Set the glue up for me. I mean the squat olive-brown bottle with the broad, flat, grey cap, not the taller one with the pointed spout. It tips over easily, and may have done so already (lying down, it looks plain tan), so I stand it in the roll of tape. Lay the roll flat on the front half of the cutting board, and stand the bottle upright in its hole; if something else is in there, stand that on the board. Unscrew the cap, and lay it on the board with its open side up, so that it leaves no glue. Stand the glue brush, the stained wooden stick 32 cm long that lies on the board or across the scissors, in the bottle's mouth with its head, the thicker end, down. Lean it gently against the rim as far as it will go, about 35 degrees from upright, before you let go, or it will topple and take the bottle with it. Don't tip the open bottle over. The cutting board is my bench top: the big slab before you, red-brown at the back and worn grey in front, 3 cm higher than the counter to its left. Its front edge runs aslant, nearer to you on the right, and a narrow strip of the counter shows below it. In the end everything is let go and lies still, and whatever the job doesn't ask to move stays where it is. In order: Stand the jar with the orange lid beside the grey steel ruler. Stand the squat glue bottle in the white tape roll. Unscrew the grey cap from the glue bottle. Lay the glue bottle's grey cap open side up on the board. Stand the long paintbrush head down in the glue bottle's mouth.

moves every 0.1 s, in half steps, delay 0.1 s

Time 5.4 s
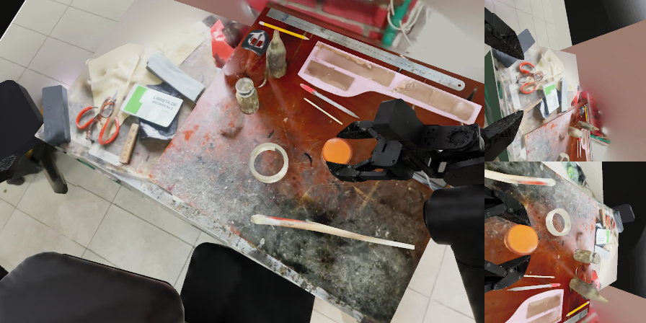C571 R525661305436571530543500590060e570626202 L364631311547558567580504441095e353644214

R494536498
R496526498
R498512500502500500526
R498504500502500500526
R498504500500500500523
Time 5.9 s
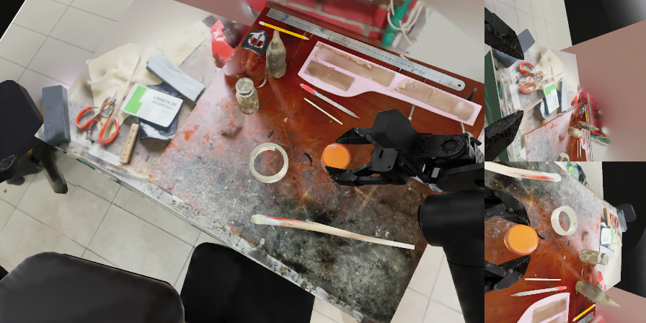C571 R525666304436571530543500590073e569628201 L364631311547558567580504441095e353644214

R498500502500500498512
hold
hold
hold
hold
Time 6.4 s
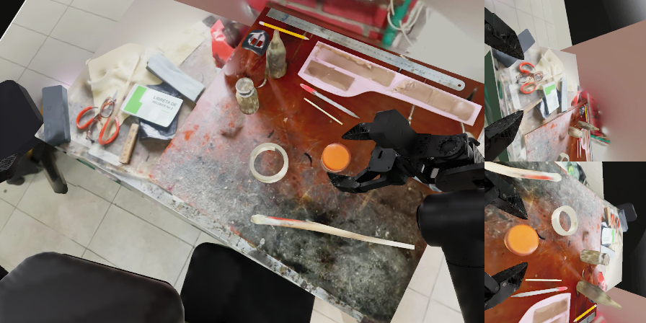C571 R525666304437571530543500590085e569627202 L364631311547558567580504441095e353644214

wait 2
R498480500
R498460500
R487430511500494494500
R476410522501488488500
R455396543504480476490
R444394556502474468490
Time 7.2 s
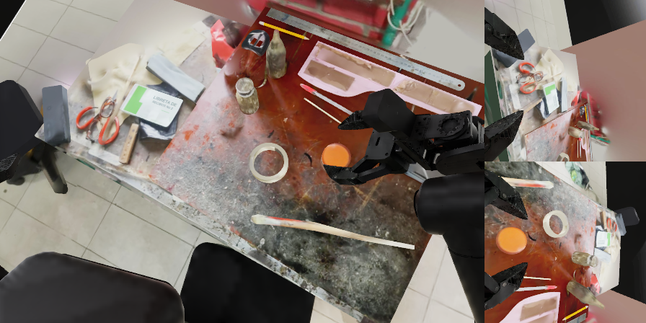C571 R521654306439575526539500592084e570622211 L364631311547558567580504441095e353644214

R427392565502468466491
R425392571502468464500
R415416576501466460500
R408436582501462456500
R402480581499460456500e401390627
